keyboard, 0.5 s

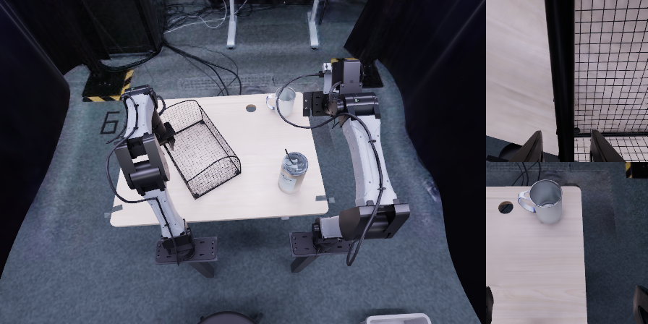R 224 622 555, -4 72 70, 100 0 6, 97. L -294 810 510, 7 99 -12, 84 0 54, 33. Camera 949, -2 87 49, 100 2 0

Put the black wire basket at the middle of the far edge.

L> d2 r12 w4 i2 l1 x33
